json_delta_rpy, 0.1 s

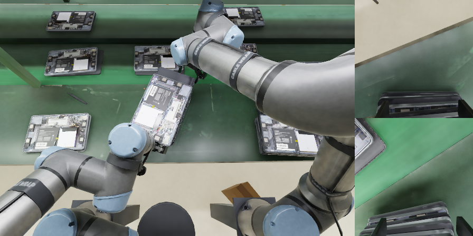R 584 -63 95, -22 21 -95, -57 -82 -5, 88. L 274 96 99, 25 -2 -97, 35 93 7, 88. Camera 78 -2 771, 41 -2 -91, -1 -100 1

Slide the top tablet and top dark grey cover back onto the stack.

{"right": {"position": {"x": 0.9, "y": 5.3, "z": -0.7}, "rotation": {"roll": 0.1, "pitch": -0.3, "yaw": 1.8}}, "left": {"position": {"x": 3.7, "y": -1.3, "z": -0.1}, "rotation": {"roll": 0.1, "pitch": 0.0, "yaw": 0.0}}}
